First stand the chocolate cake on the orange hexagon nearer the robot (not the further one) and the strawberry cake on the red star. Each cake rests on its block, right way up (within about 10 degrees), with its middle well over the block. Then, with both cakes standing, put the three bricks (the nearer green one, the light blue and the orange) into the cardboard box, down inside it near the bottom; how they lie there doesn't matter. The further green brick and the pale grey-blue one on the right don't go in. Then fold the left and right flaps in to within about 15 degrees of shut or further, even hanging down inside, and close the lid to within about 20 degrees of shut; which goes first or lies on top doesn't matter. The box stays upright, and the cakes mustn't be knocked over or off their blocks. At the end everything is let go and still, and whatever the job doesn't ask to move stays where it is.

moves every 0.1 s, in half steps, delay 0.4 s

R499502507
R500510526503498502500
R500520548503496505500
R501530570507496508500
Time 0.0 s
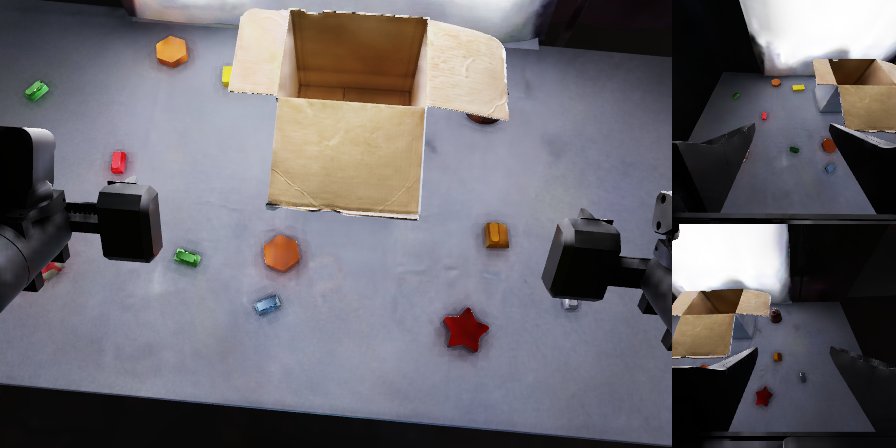C568 R564617298506563578600502491086 L440620309505566575600501492087

R501542585507494511500
R504556595509492512500
R507566595509492512500
R508574590509492512500
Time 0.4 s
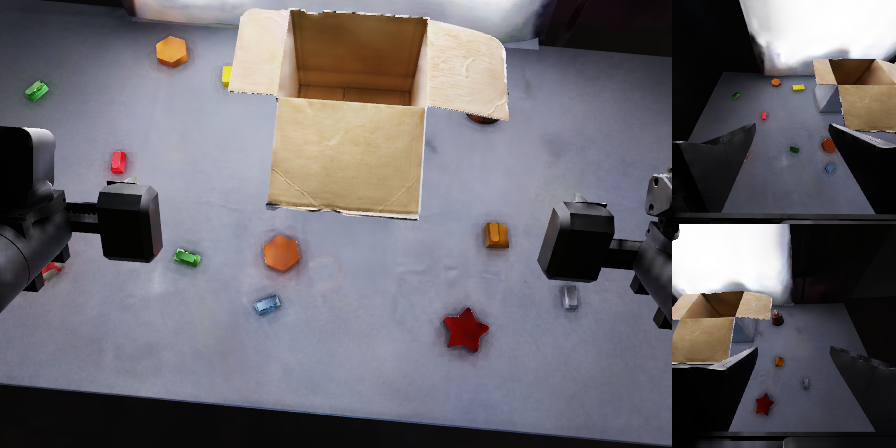C568 R564621306503561579600505493086 L440620309505566575600501492086

R510576584510492513500
R509580573510492510500
R510578561510492510500
R510572549508494509500
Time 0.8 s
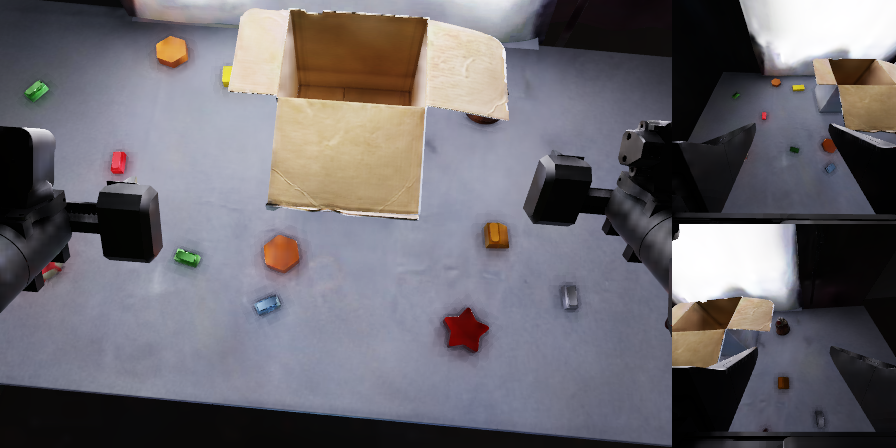C568 R565632323495557582599513497086 L440620309505566575600501492086

R506560535507494508500
R504546524505496507500
R502526514503496502500
R501510506
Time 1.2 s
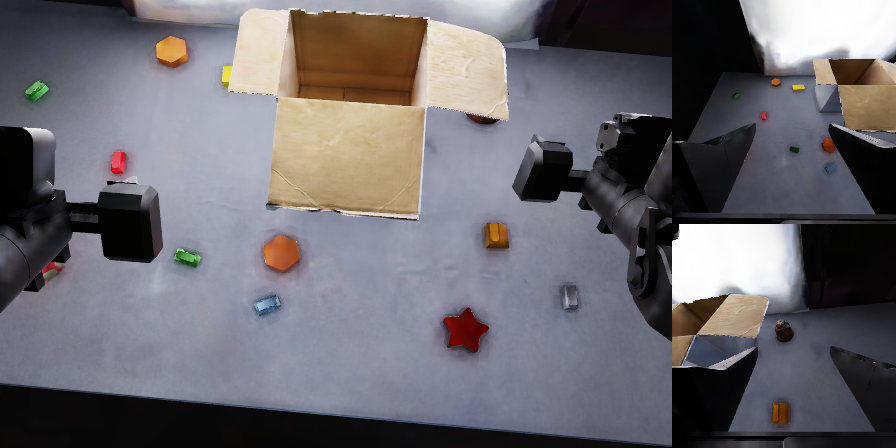C568 R567649336486551585598521503086 L440620309505566575600501492086

hold
hold
hold
hold
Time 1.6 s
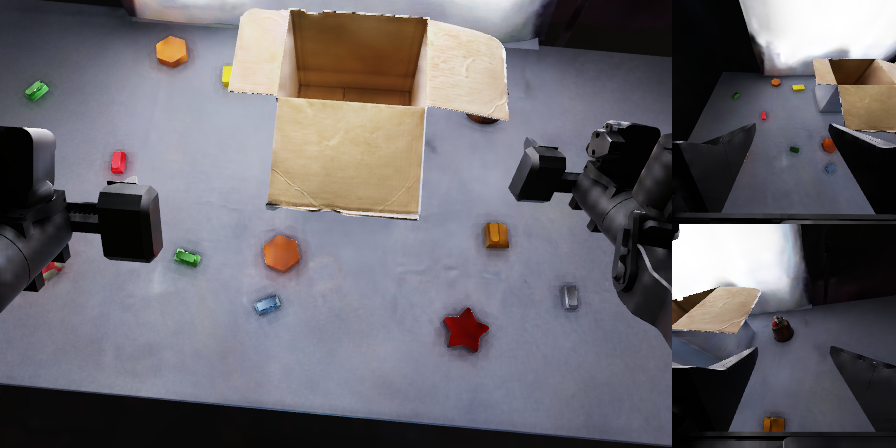C568 R568657340483548586597525505086 L440620309505566575600501492086

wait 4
R498502506
R496510518505498497500
R494520533512494494500
R491530547517492491500
R488540551520492488500
R482546552523490487500
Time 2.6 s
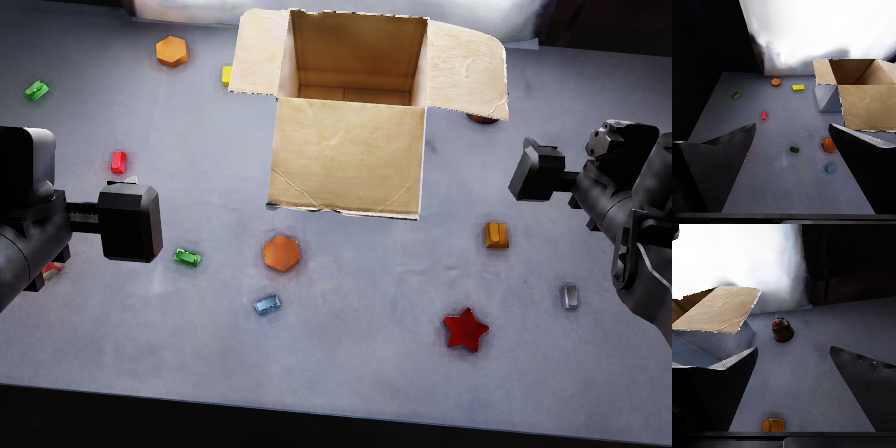C568 R567658341482547586597524507086 L440620309505566575600501492086

R480550548523490487500
R479550542523490487500
R477548533523492487500
R480542525519494489500
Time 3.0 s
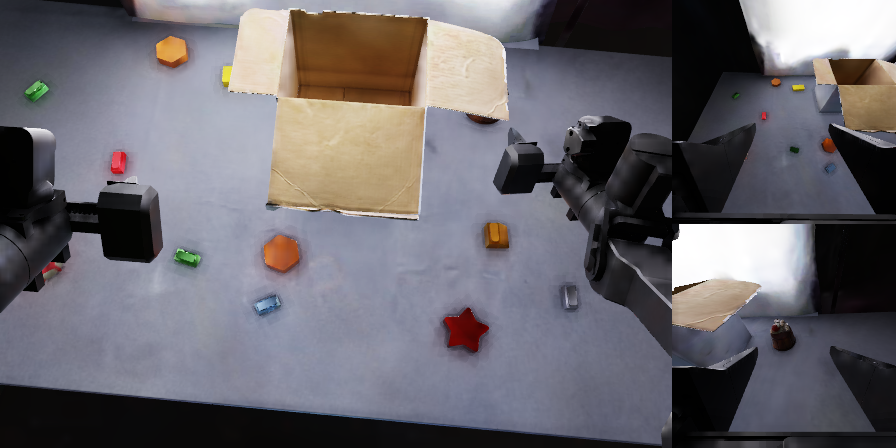C568 R565666351480537591598515516086 L440620309505566575600501492086

R485532516513496493500
R493520509509498495500
R496510502
hold
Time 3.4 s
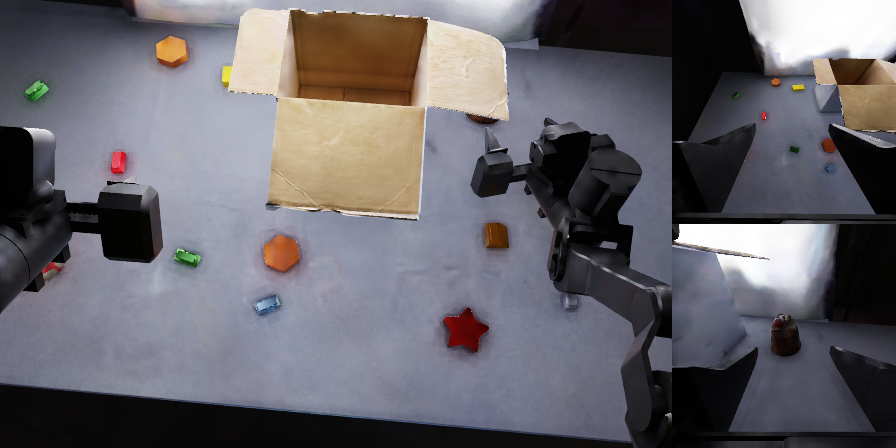C568 R560676358476524594597504523086 L440620309505566575600501492086

hold
hold
hold
hold
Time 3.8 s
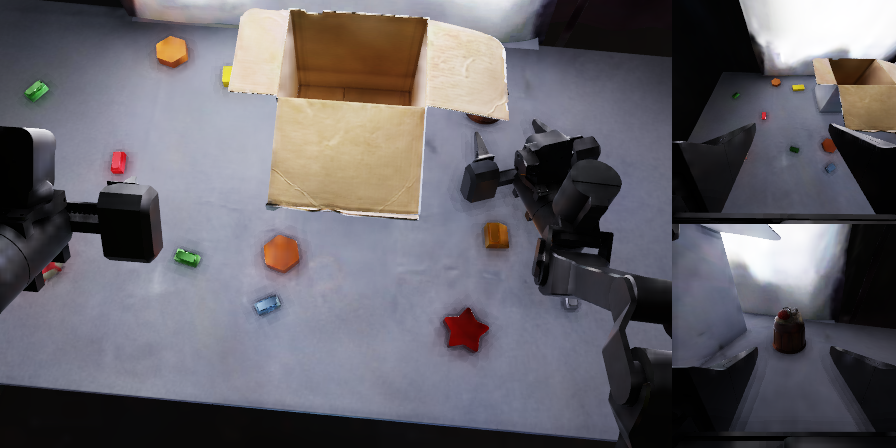C568 R559678359476521595597501525086 L440620309505566575600501492086

hold
R499500512
R496500525
R495500529
R495500526
R494502523
R495500522
R496500515
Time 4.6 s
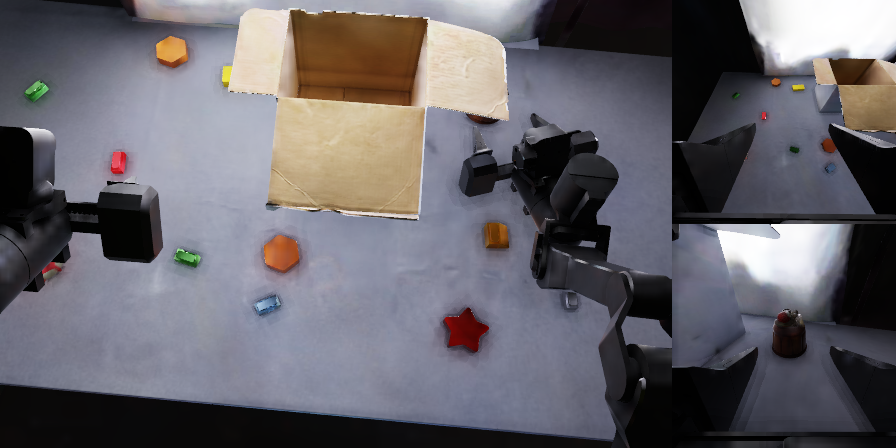C568 R559678362476521595597501525086 L440620309505566575600501492086

R500500513
R499502514
R498500516
R499502514
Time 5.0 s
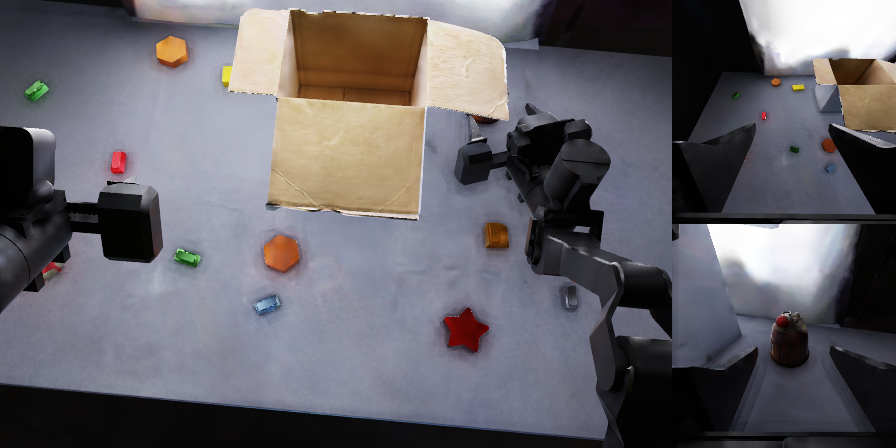C568 R558679366476521595597501525086 L440620309505566575600501492086

R497502513
R499500512
R497500510
R497502510
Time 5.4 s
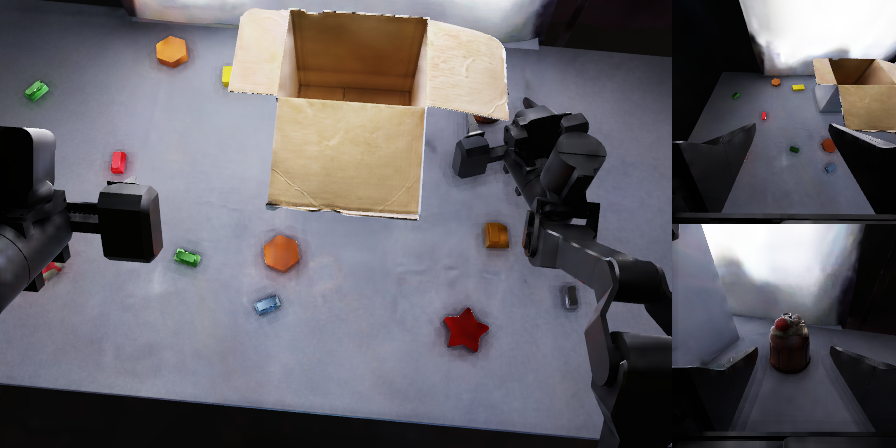C568 R557679369476521595597500525086 L440620309505566575600501492086

R498502509
R498500509
R500500510
R497500510
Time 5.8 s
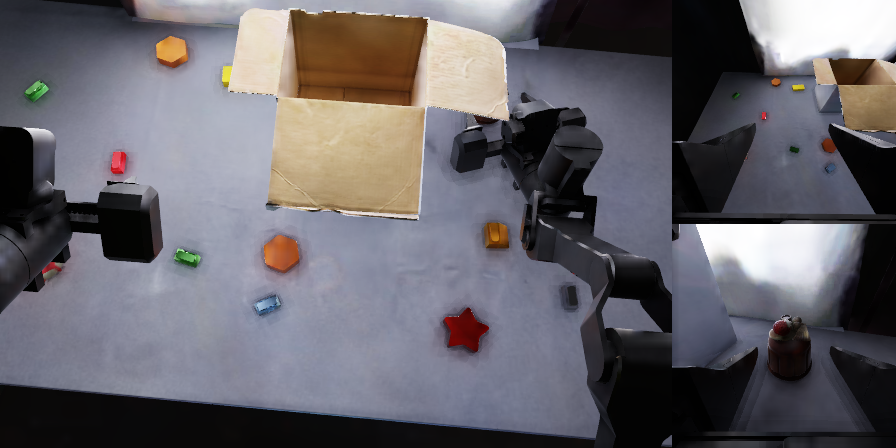C568 R556679371476522595597500525086 L440620309505566575600501492086

R498502509
R498500509
R499502507
R499498507
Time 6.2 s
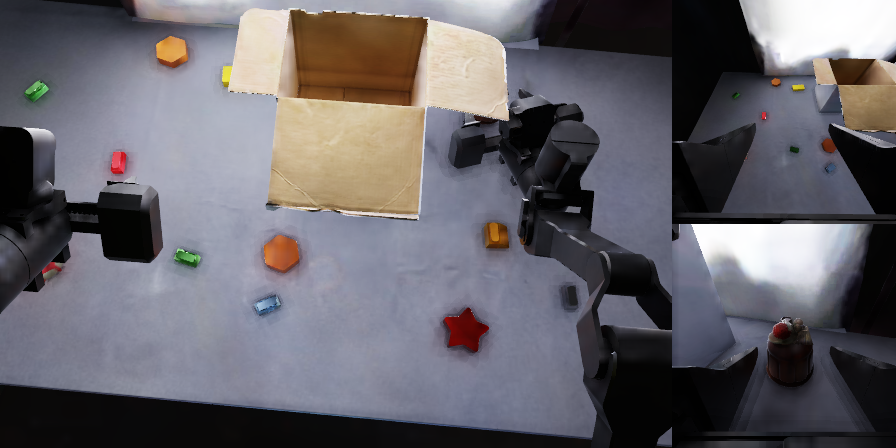C568 R556680373476522595597500525086 L440620309505566575600501492086

R499502504
R499502504502500501460
R498500503502500501460
R502500501500500500464
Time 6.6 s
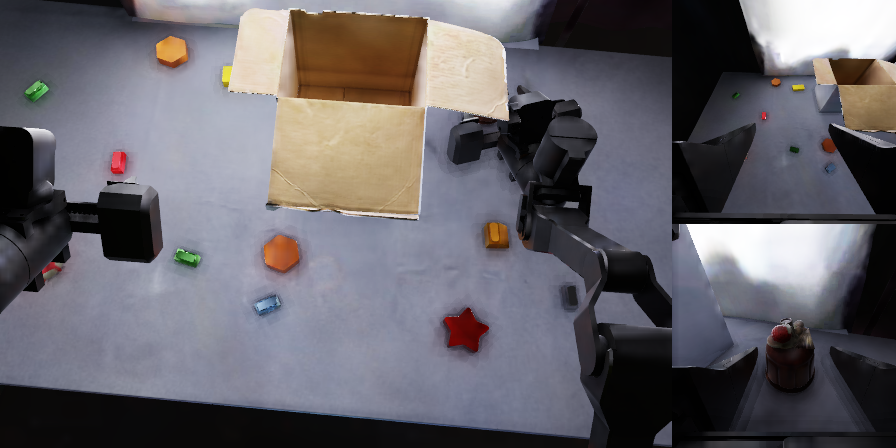C568 R556680374476522595597500525086 L440620309505566575600501492086

R500502500500500500484
R500500500500500500487
R502498501500500500487
R502500501500500500487
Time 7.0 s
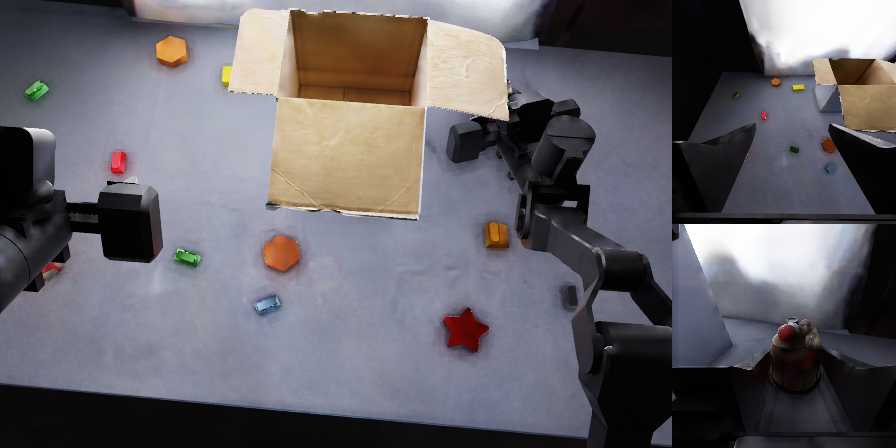C568 R555680375476521595597501525050 L440620309505566575600501492086

hold
hold
R498498493
R494494475506500499490
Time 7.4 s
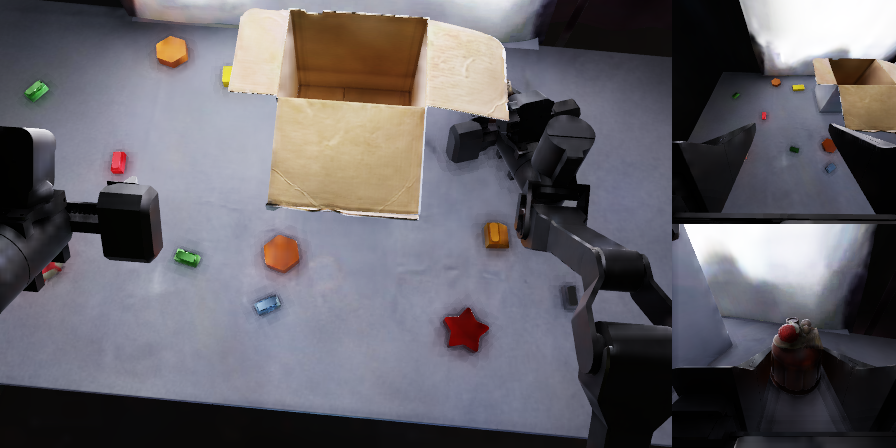C568 R556680375476521595597501525050 L440620309505566575600501492086

R485490455511500496490
R483486441512498494490
R486484443511500496490
R491488460507500498490
R494494482
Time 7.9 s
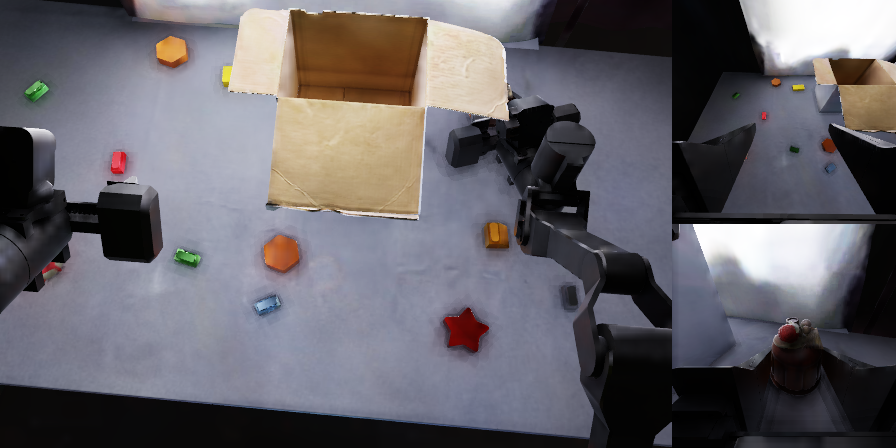C568 R555679372476519595597500525050 L440620309505566575600501492086

R497498495
hold
hold
hold
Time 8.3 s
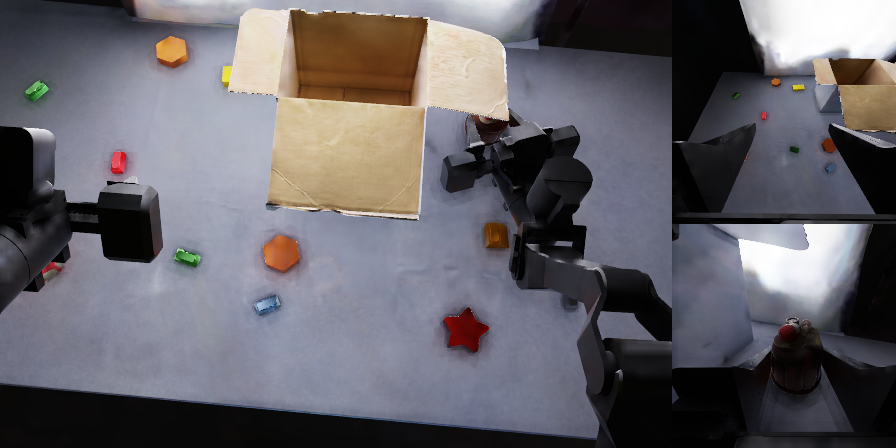C568 R552676363476514596597496525050 L440620309505566575600501492086

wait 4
R495498496
R475498480499496502490
R453494460496492502490
R434494438493490502490
R422494418492488504490
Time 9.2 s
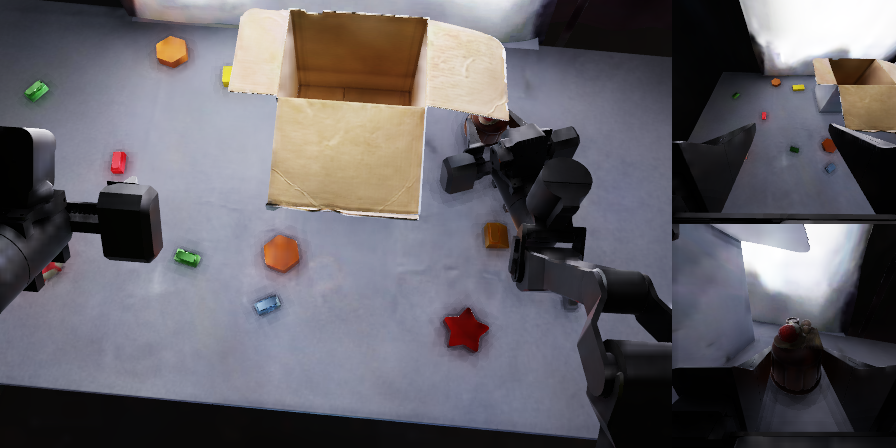C568 R552676362476514596597496525050 L440620309505566575600501492086

R416494400492486504490
R420498388492486504490
R428500382490486503490
R438500382490486503490
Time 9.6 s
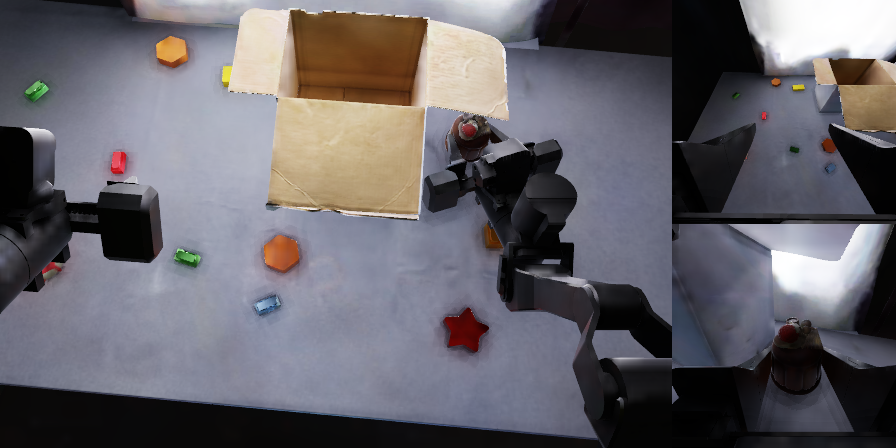C568 R540674351470517594595498531050 L440620309505566575600501492086

R448500388492486501490
R463504402493488502490
R475504425494492501490
R486502453
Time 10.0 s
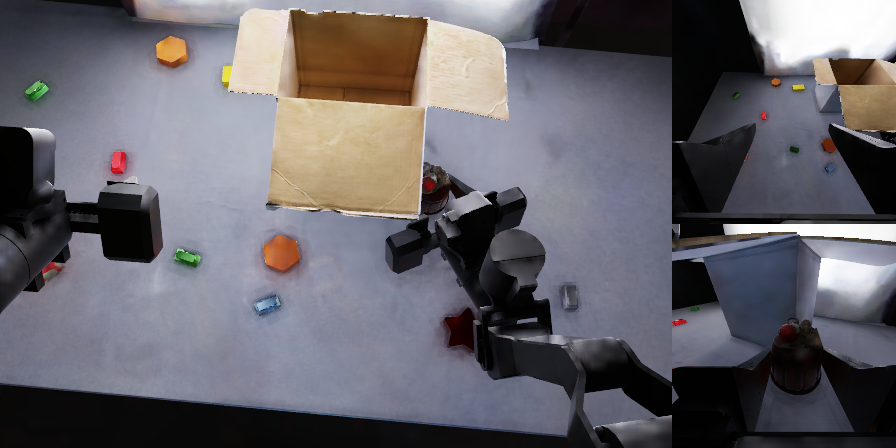C568 R525673328460522589591502541050 L440620309505566575600501492086

R494502482
R498502496
hold
hold
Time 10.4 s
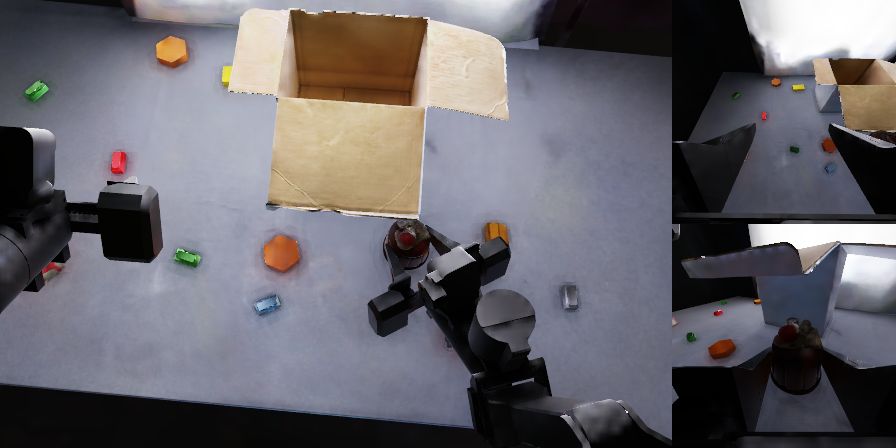C568 R520672313455524586589504546050 L440620309505566575600501492086

hold
R478500505500494500490
R420496518503480500490
R349494523506466499490
R308494514507458501490
R313496498506460499490
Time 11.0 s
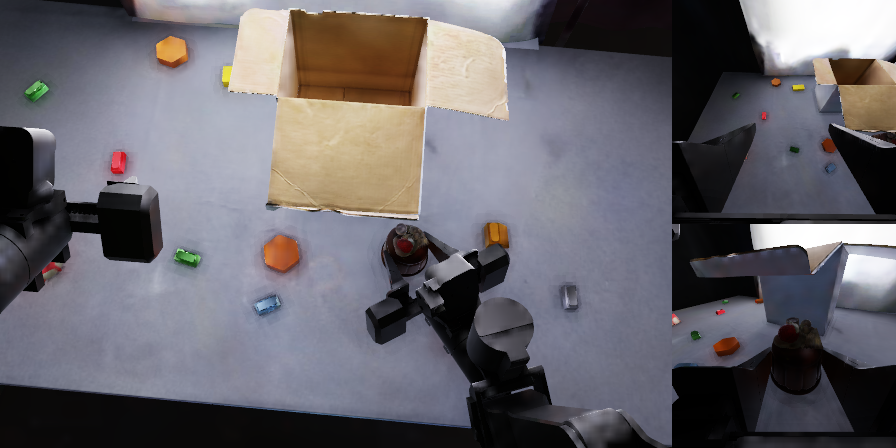C568 R519672312455524586589504546050 L440620309505566575600501492086

R371498490503472500490
R444500494503488500490
R490502500
hold
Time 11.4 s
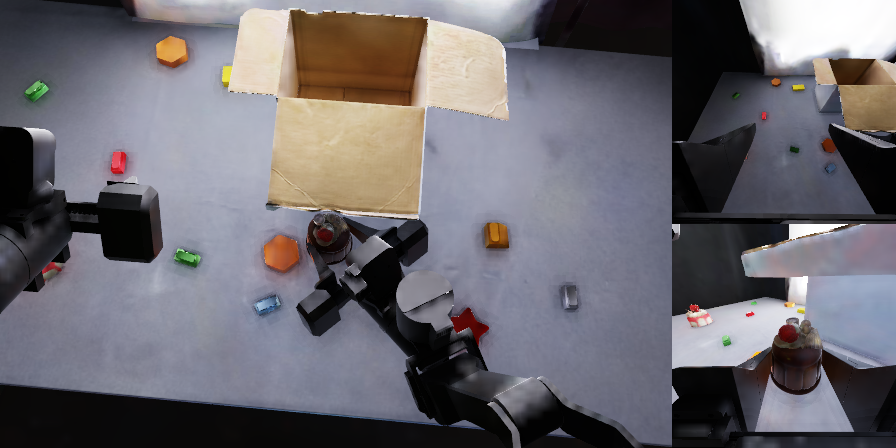C568 R490672315436522574576502565050 L440620309505566575600501492086

hold
hold
hold
R500504500
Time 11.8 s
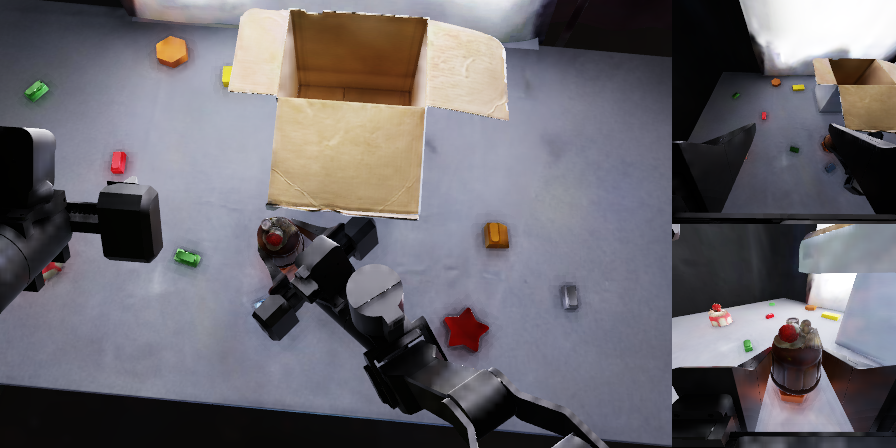C568 R478672314430521568570501572050 L440620309505566575600501492086

R500508500
R500510500
R500510500
R500510500
R500510500
R500508500
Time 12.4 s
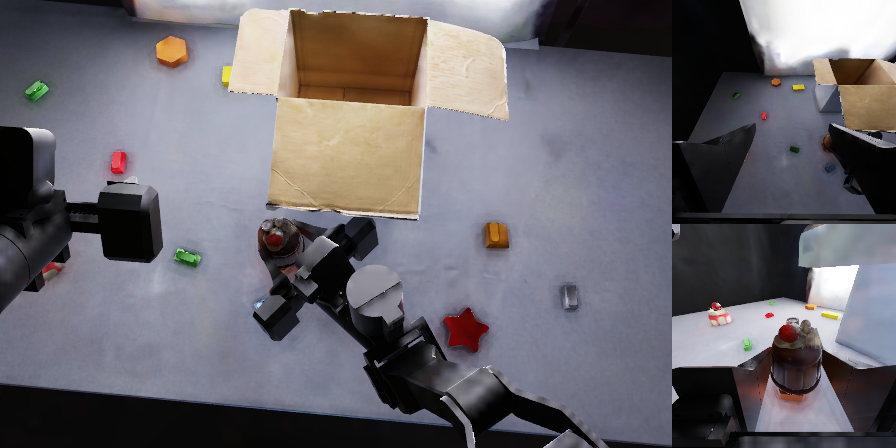C568 R478673314430521568570501572050 L440620309505566575600501492086

R500508500
R500506500
R500504500
R500500500500500500538
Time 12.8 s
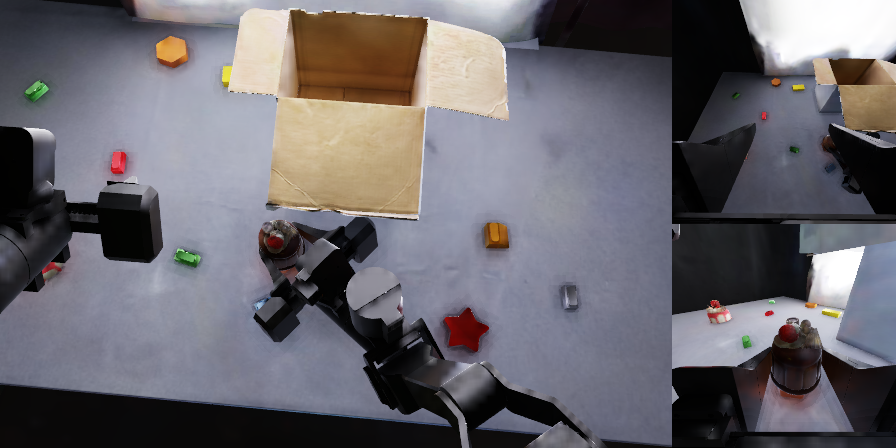C568 R478675314430521568570501572050 L440620309505566575600501492086

R499498502500500500538
R500498500500500500529
R500498500500500500507
hold
